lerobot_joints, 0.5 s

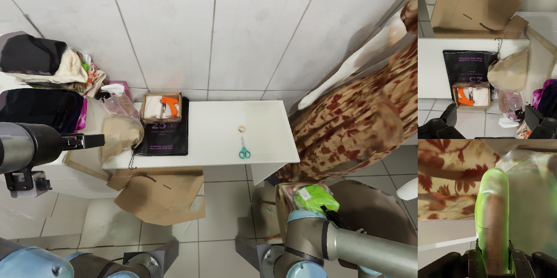R joints -23 -43 134 -137 -45 126, 205 -613 -122, 85 18 -50, -49 -10 -86, 30. L joints 73 -126 111 -105 -83 -15, 381 327 443, 50 -1 -87, 0 100 -2, 88. Camera 175 33 850, 44 -5 -90, -5 -100 3
{"right_j1.pos": -23.1, "right_j2.pos": -42.9, "right_j3.pos": 134.3, "right_j4.pos": -136.5, "right_j5.pos": -45.2, "right_j6.pos": 125.9, "right_grip.pos": 34, "left_j1.pos": 72.6, "left_j2.pos": -126.0, "left_j3.pos": 111.3, "left_j4.pos": -104.7, "left_j5.pos": -82.7, "left_j6.pos": -15.0, "left_grip.pos": 100}

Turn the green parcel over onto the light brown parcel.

{"right_j1.pos": -23.5, "right_j2.pos": -42.4, "right_j3.pos": 134.1, "right_j4.pos": -136.1, "right_j5.pos": -45.2, "right_j6.pos": 125.2, "right_grip.pos": 64, "left_j1.pos": 72.6, "left_j2.pos": -126.0, "left_j3.pos": 111.3, "left_j4.pos": -104.7, "left_j5.pos": -82.7, "left_j6.pos": -15.0, "left_grip.pos": 100}
